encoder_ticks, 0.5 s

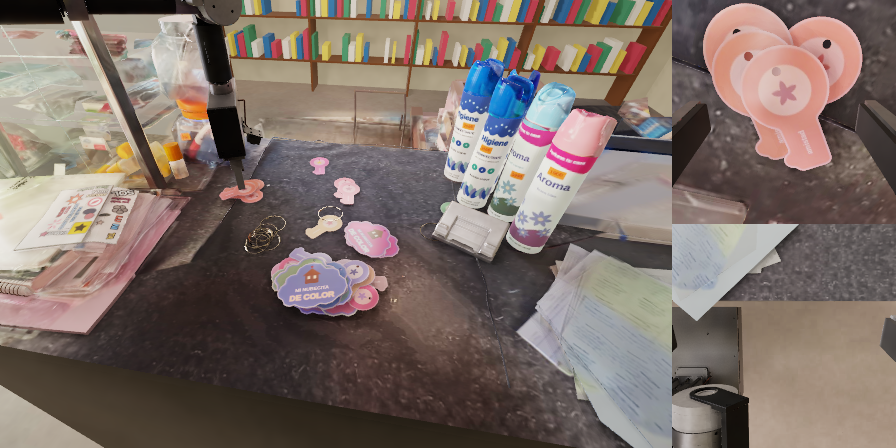R joints 87 35 -18 -91 136 129 46, 246 -490 346, 28 -1 -96, 0 -100 1, 82. L joints -36 69 31 -75 -126 85 23, 651 289 46, 0 1 -100, -92 -40 0, 60. Torso joints 489. Base. Head 9 41. Camera 140 13 394, 74 12 -66, 16 -99 0
3039,2450,1847,1009,3590,3513,2574,82,1638,2834,2398,1191,612,3021,2310,60,489,0,0,2048,2151,2518

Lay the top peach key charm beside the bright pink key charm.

3039,2450,1847,1009,3590,3513,2574,82,1650,2833,2405,1172,622,2990,2287,60,489,0,0,2048,2151,2517
